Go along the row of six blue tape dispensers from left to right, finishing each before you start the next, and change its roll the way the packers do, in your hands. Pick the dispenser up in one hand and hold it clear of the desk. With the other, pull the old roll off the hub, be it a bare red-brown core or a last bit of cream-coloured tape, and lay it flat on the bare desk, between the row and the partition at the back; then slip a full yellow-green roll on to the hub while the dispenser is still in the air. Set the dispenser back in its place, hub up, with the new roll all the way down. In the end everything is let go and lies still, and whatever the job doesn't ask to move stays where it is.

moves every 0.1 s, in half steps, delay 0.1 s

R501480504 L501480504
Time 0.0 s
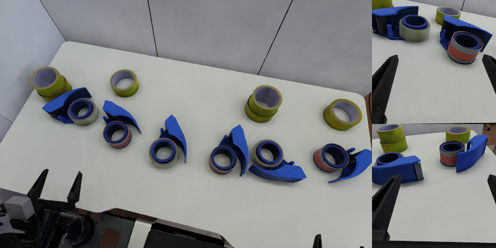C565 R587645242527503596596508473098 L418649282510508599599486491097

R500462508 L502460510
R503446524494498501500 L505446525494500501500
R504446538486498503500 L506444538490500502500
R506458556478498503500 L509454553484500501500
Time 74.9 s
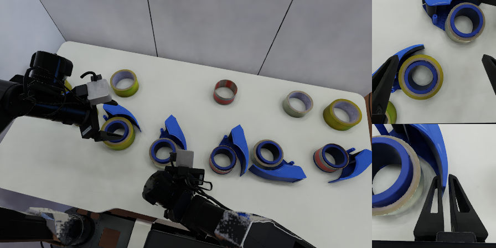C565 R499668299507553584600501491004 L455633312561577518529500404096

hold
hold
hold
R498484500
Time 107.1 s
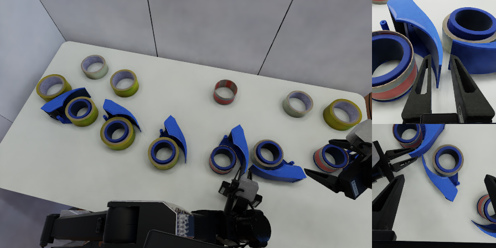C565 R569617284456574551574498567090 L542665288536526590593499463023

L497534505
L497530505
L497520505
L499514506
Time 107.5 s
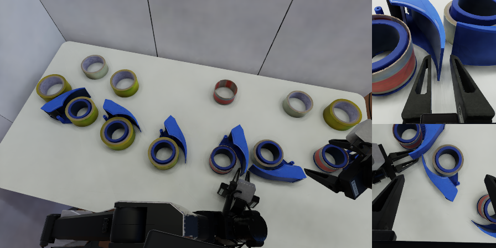C565 R569617284456574551574498567090 L542670288536526590593500463023

L499508506
L499506506
L499502504
L499502504
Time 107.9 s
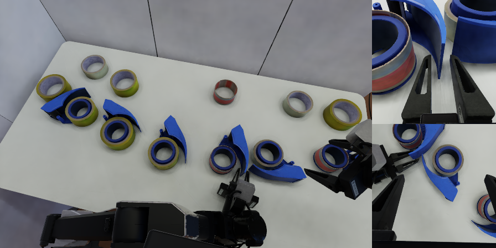C565 R569617284456574551574498567090 L542671288536526590593500463023

L499502504498498500477
L499502504498498500477
L500500502500500500490
hold
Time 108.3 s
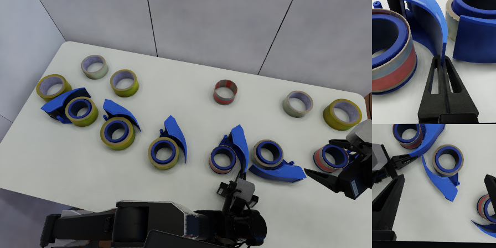C565 R569617284456574551574498567090 L542671289536527590593500463004

hold
hold
L500482498
L501464494500502498497
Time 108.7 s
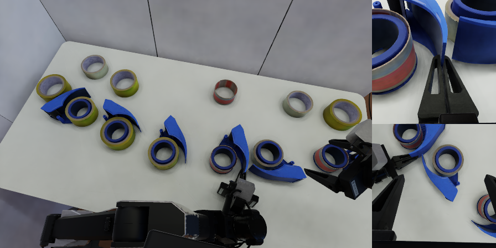C565 R569617284456574551574498567090 L542671289536527589593501463004

L496444489502508498497
L491430486501514496497
L488424480502518498497
L491422475504520497497
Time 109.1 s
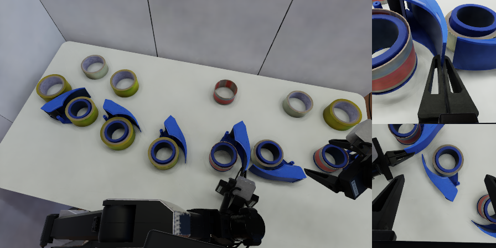C565 R569617284456574551574498567090 L540661288542527587590502456004

R495504503500494500500 L512428471503524495497
R491512504500492500500 L534436466501530494497
R479532508498482500500 L553462471499530496497
R468550513496474499500 L563478477498528498497
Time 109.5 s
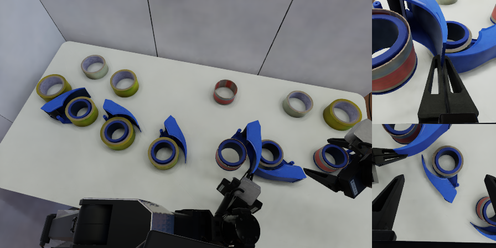C565 R567618285453573549570497571090 L545651283558526577580501440004

R461564516492470500500 L569486478498530500497
R458566515492468500500 L567490478500532500497
R469548508494480499500 L541488490499520496497
R475540507494484499500 L531492493499514496497
